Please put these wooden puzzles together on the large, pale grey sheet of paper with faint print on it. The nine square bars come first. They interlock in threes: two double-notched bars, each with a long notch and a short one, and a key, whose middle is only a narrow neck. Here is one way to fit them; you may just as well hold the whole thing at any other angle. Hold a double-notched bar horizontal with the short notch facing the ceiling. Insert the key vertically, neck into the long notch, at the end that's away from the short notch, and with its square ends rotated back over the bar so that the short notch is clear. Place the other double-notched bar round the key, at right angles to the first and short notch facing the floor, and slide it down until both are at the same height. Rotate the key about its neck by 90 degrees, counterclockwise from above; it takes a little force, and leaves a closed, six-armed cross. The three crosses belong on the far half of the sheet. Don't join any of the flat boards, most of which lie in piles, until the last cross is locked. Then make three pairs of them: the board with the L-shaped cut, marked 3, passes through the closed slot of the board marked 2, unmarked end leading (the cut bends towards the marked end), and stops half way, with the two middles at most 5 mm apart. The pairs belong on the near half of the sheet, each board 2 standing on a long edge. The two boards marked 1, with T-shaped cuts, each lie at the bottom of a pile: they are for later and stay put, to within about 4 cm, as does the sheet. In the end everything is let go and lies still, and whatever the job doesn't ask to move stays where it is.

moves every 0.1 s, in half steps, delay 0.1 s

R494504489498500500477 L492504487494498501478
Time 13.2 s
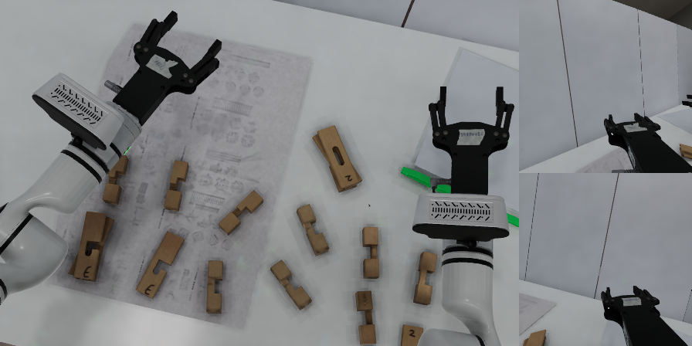C573 R567704340514507599596476488062e561655227 L478698358556509583583506444062e416661248

R490506475494500503477 L484510476489494504478
R482512454491500508485 L471516460483490507486
R476512441490500510500 L465518449477488508500
R475512450490500510500 L468514455481490507500
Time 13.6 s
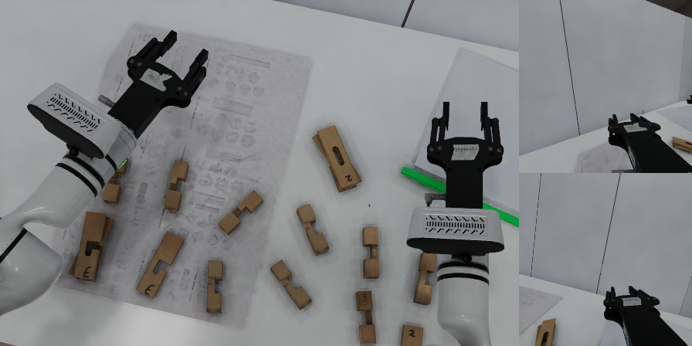C573 R564706334513512598597476490040e566655221 L475701353551519584585503447041e412662240

R475510450490500510500 L470512458483490507500
R473510440490500510500 L468518455479490508500
R471512438490498510500 L467516453479490506500
R471514438488498510500 L466516453479490508500
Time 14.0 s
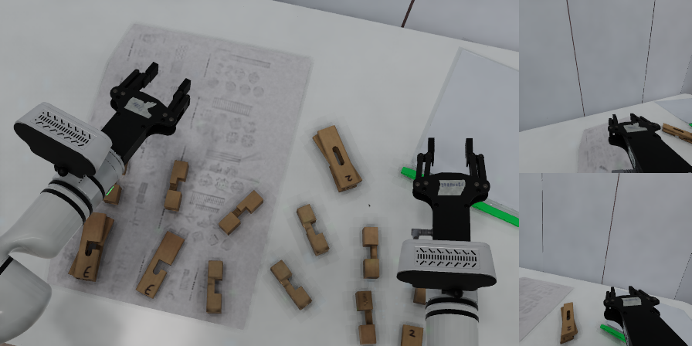C573 R559708323512520597598481492040e572655210 L469704344544533584588500453041e407662230

R470516434488500510500 L467518449477488508500
R469516436487500508500 L469516451479488506500
R469516438487498508500 L469516453479490506500
R469514436488498510500 L469518451477490506500
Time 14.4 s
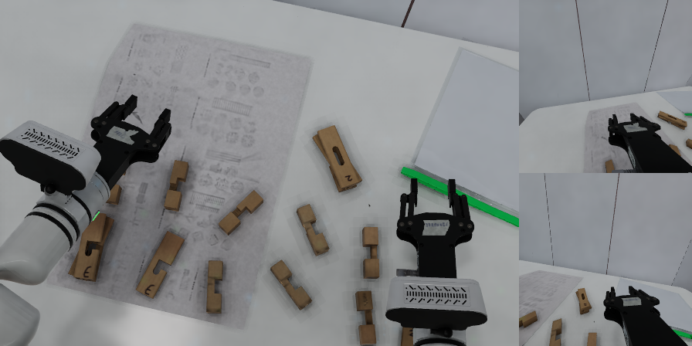C573 R553711310510529595599485494040e574655201 L462708334535548580592498461041e404660223

R471516436487500508500e496500444 L469516453479490508500
R469514436489500508500e490500441 L471516452479490508500
R471514436488500510500 L469518451479488508500
R471516440487498508500 L473516452479488506500
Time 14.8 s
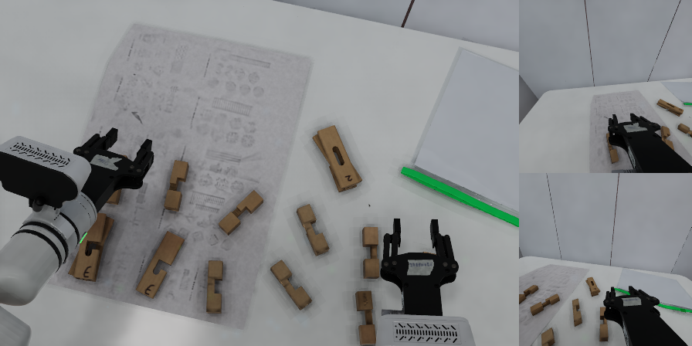C573 R547715297508538592599490495040e574654190 L456712324526562574595498468041e403659219

R471518438487500508500 L473518452479490506500e487494504
R469520436487500508500e482496444 L474518454479490506500e482494511
R472518442489500508500e478496443 L471518460481492509500
R486510466493500505500 L484508476489496504500
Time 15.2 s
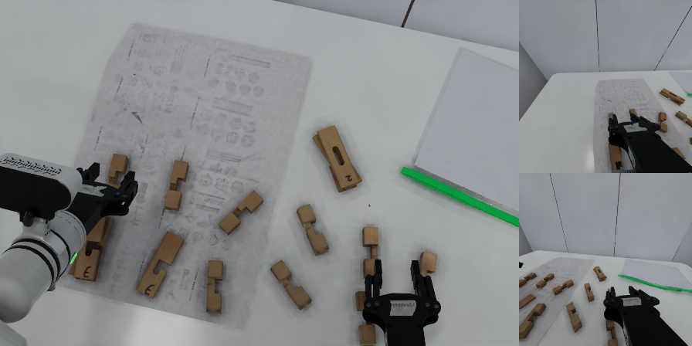C573 R541718285505546588600495497040e573653182 L450716314518574565597498476041e402659219

R488510476494500503500 L488510478490496502500
R485512474494500503500 L482514477489494504500
R485514472492500503500e480498467 L481516475487494504500e490498514
R486510478495500505500e478498467 L491512481490494504500e489496518
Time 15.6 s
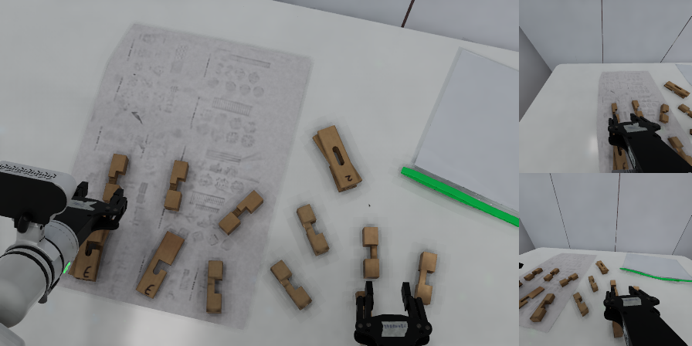C573 R538721279504551586600497497040e571652177 L446718309513580559598499480041e402659219

R493506485 L491508485495498505500
R496506489498500502500 L494506489494500503500
R497510496 L495508497
R498512502e482506491 L499512504
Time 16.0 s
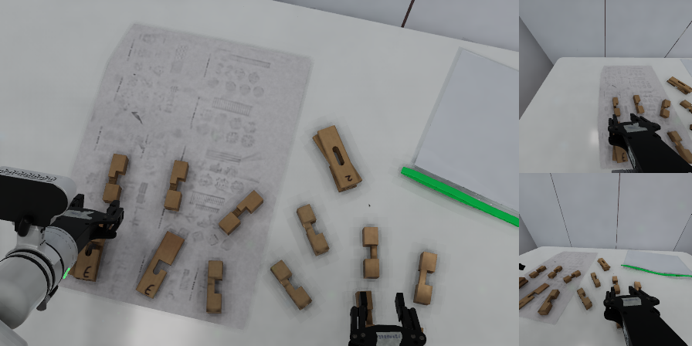C573 R537722276503552585600499497040e568652173 L445720306510583555598500482041e401659221

R499512508e478508492 L499514506
R503512508 L499514506
R503508506 L501508504
R500502502 Le490496510
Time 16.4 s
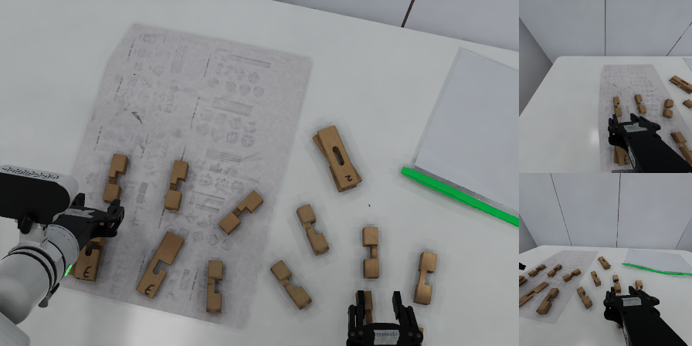C573 R537724277502553585600500497040e566653172 L445723307510583555598500482041e400659222

R500500502 Le490496510
hold
hold
hold
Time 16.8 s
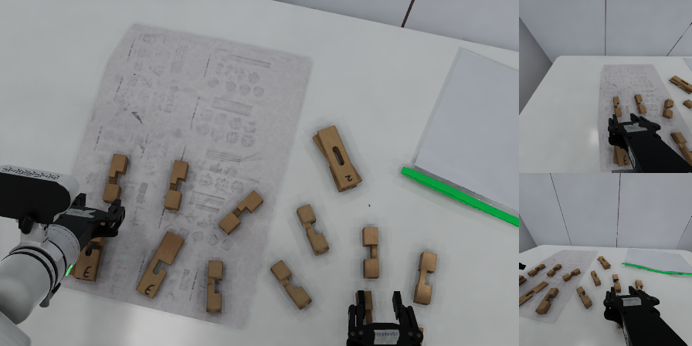C573 R537725277502553585600500497040e566653173 L445723307510583555598500482041e400658223

hold
R507500503490502500500 L506500501
R513500502478504502500 L514500500498500500500
R516486509475506506500 L524500498494500501500
R520484511472506505500 L532500498492500501500
R522484512470506503500 L547500500490500500500
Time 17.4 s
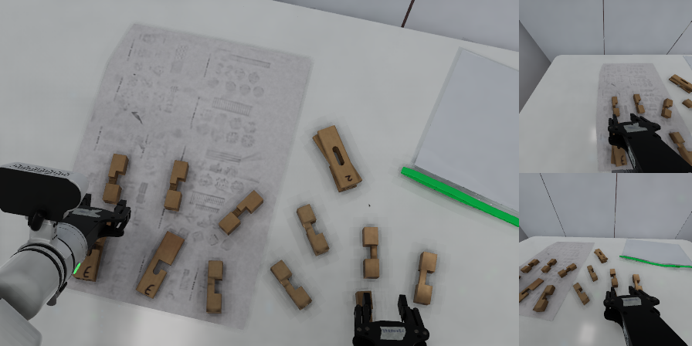C573 R539727277504567574600501494040e571652178 L448723307509584553598501482041e402660227

R522486512468506503500 L559500498486500500500e533510571
R525486514468506503500 L569500498486502502500e539506585
R527486514468506502500 L569500502487504504500
R529488513468506502500 L561506502488502502500
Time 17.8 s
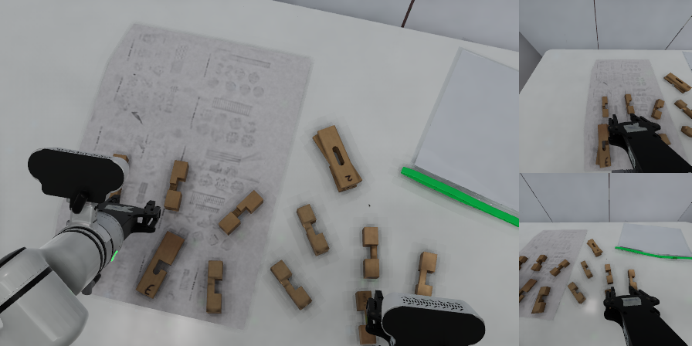C573 R543726277504584554599503488040e580650196 L458723307507589545598501482041e409661239

R531488513468506502500 L553510503490502500500e535492559
R535492512468506502500 L533518500492502501500e509488549
R535492514468506502500 L512518508
R535496512467508500500 L501516506
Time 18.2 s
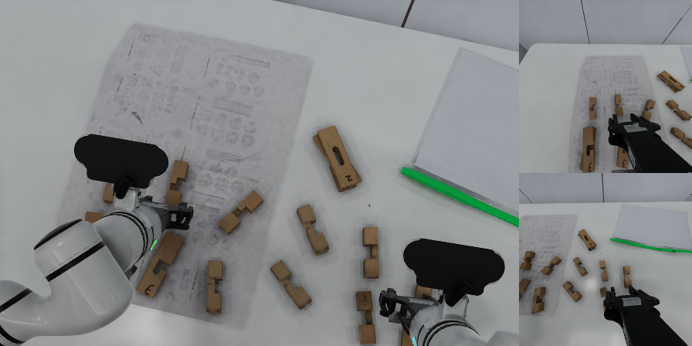C573 R547726277502595530599503484040e583644214 L467726307507592539598500481041e415661249

R535498512467508500500 L502514502
R530506507468508502500 L502508502e485488521
R528508507474508500500 L502504500e482486527
R521508504478506502500 L497498505
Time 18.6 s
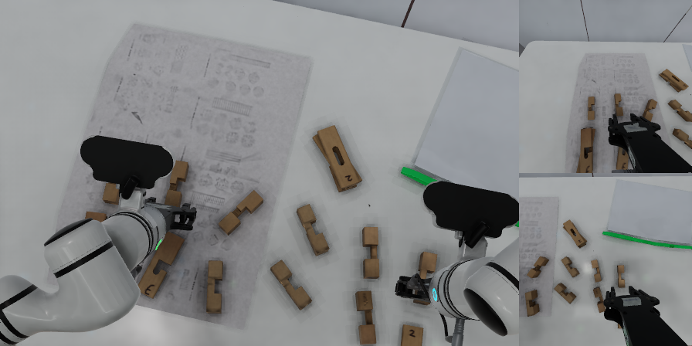C573 R552726278501600508598500480040e582639228 L468728307507592539598500481041e415660251

R511510502488504502500
R506514501
R500516498 Le490490514
R501516496 Le489488518
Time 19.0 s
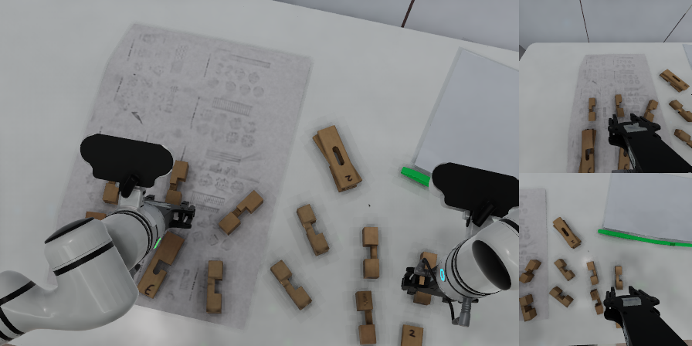C573 R554728279500600501597500478040e580638232 L467728308507592539598501481041e413659253

R501512494 L499498504
R501506494
R501504496
R501502496
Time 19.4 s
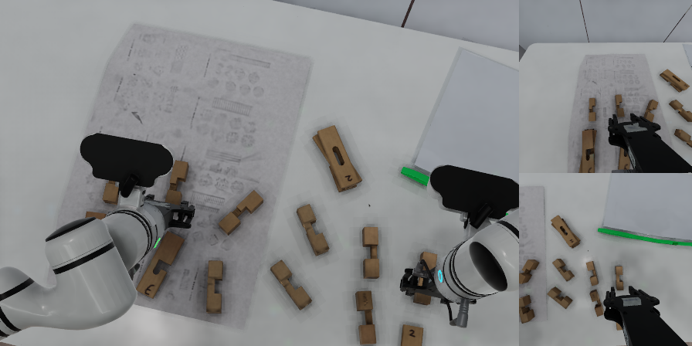C573 R554730279500600501597500477040e579639232 L467728308507592539598501481041e413658255

R501502496
R501502496
hold
hold
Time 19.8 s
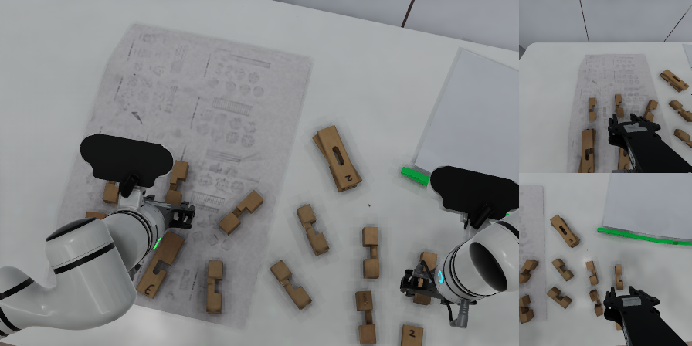C573 R554730278500600500597500477040e579639232 L467728308507592539598501481041e412657255

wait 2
R502516500 L500516502
R502528500 L501526506
R499530496 L497528505
R498520498500500498500 L501520504
R498516498 L500518502e497494509
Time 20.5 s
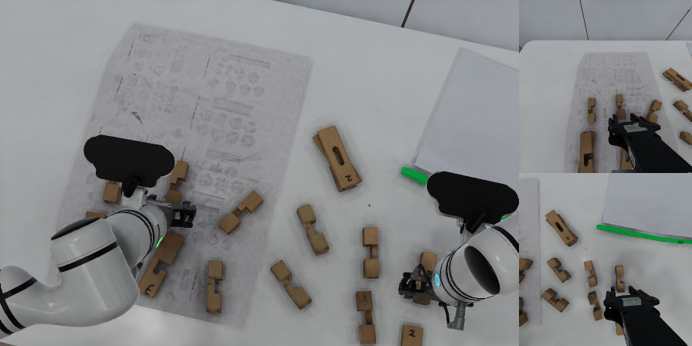C573 R554734278501600500598499478040e578640232 L467732309507592539598501481041e412658255

R498516500 L502516502e496492511
R500516502 L499514506
R500514500 L499512504
R500512500 L498510502
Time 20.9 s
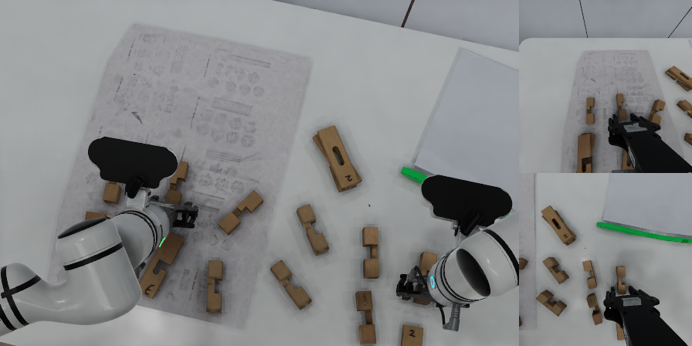C573 R554737278501600500598499478040e577642232 L467735310507592539598501481041e412657256

R500512500 L500510502
R500508500 L500508502
R500506500 L502506500e498494511
R500504500500502500460 L502502500500500500460e496494511
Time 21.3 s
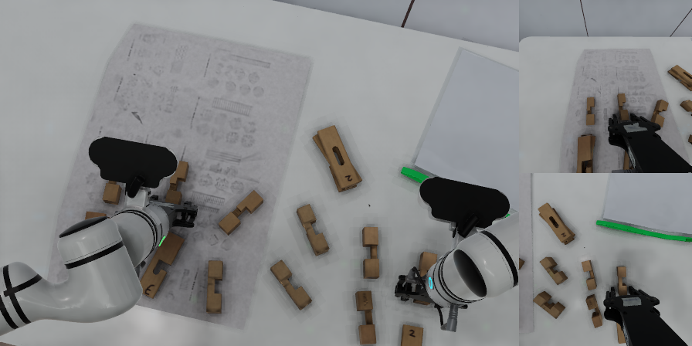C573 R554739278501600500598499478040e576642232 L467737310507592539598501481041e412657257

R500502500500502500460 L498500502500502500460
R500500500500500500473 L498500502500500500473
R500500500500500500482 L500500500500500500482
R500500500500500500482 L500500500500500500482
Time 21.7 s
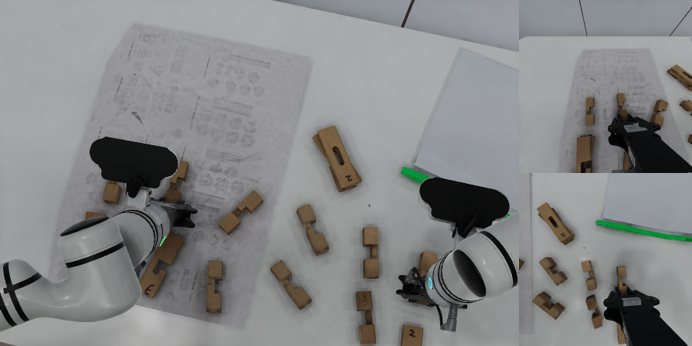C573 R554739278501600500598499478019e576642232 L467737310507592539598501481019e412656258

R500500500500500500482 L500500500500500500482
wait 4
R500486500 L500492500
R500472500 L500484500
R487450504509496503490 L502466500
R473434511519490507490 L502454502
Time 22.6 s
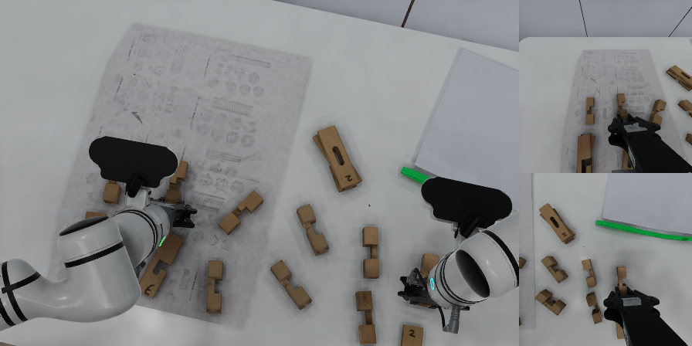C573 R554736277501600501598499478019e577642231 L467735310507592539598501481019e412656259

R459440509528484509490 L513446496498512498490
R455450508532484509490 L520444488494522499490
R448456503532482511490 L525446490494524499490
R448460503530482511490 L525450492496524499490
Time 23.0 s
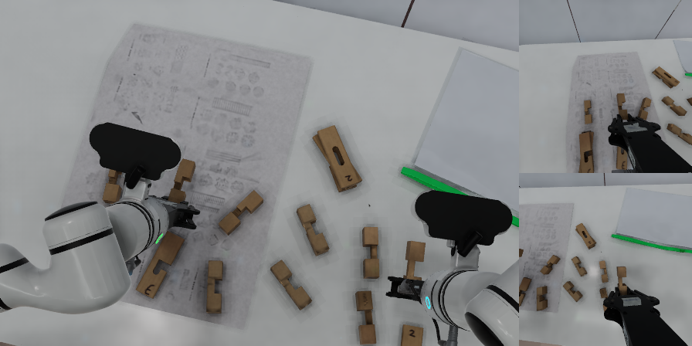C573 R546725280495598520599508489019e583641222 L470725307511593534596499471019e410652263

R448464503530482511490 L525454490495526497490
R448466503532482511490 L522458488496526499490
R449468501532482509490 L521462490496524499490
R447470499530482511490 L524464488494524499490
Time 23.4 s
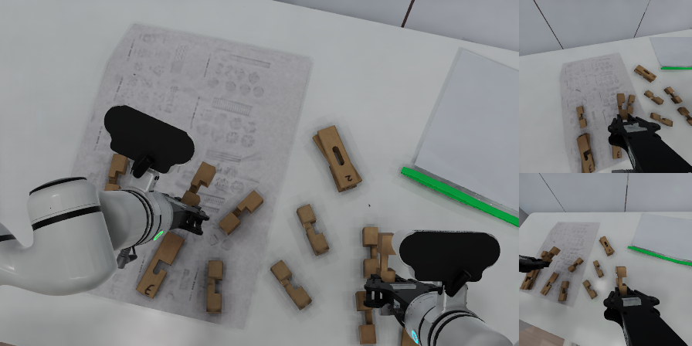C573 R536717281485590541599515504019e586643209 L476717304518595527589496454019e410648269

R445470499530482511490 L523464490494524499490
R449470501530484511490 L525464490494524499490
R447470501530484511490 L523466490494522499490
R450472503530484511490 L525466490496524499490
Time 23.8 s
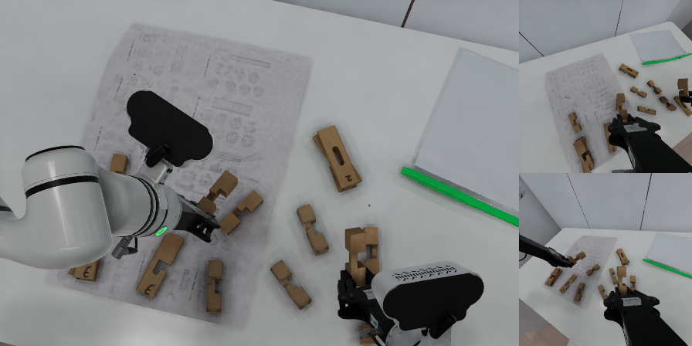C573 R526711283473577557596519520019e585645196 L481710300523596518579492439019e411643274

R447472501528484511490 L523466490496524499490
R450474505530484509490 L524466488494524499490
R450476507530484509490 L524466488494524499490
R450478507526486510490 L523468490494522499490
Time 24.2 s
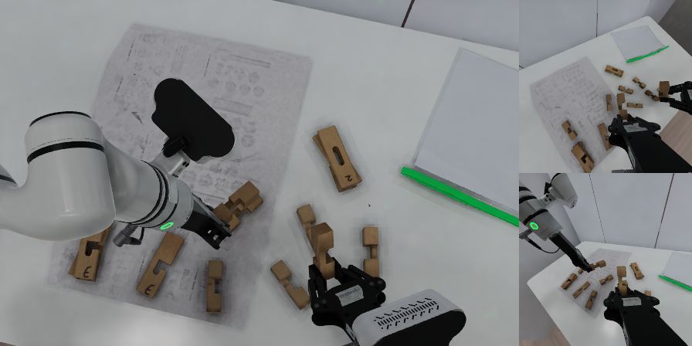C573 R515704284460561569591518536019e583646186 L486704296526596509566488426019e414639279

R468486505517492507490 L514480498496512499490
R475492510511494504490 L508486501498508498490
R478494514511494502490 L508486497498510500490
R476492514511494504490 L510486496498508500490
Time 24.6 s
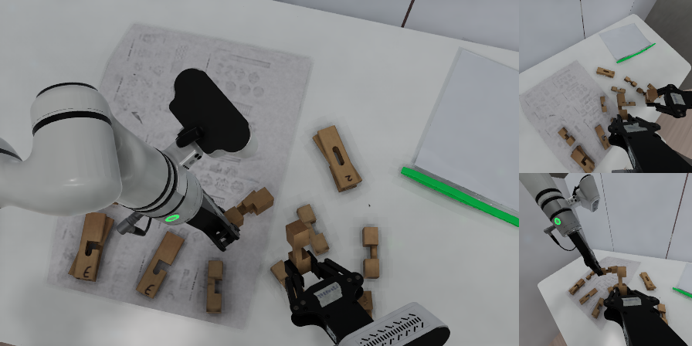C573 R508701286453550573588517544019e580648184 L488700295528596503558485420019e416636281

R480494512509496503490 L508488497500506498490
R484496511508496501490 L506492497500506498490
R489496506 L502496500
R495500507 L502494502498502500490
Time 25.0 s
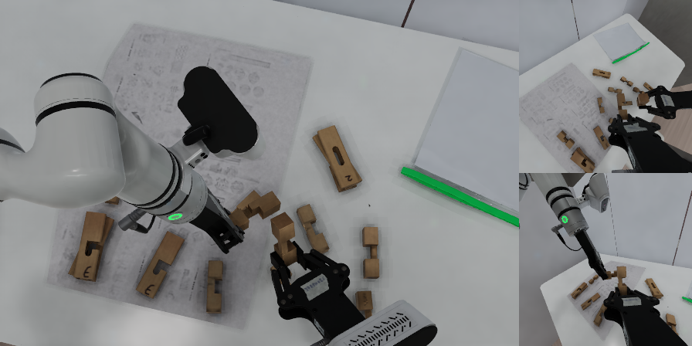C573 R505700288451545574586516548019e579649185 L490698294528596501554484417019e417634282

R494500511 L504492499498504500490
R493502515 L506492499
R493502515 L506492497500504500490
R498500511 L504494499
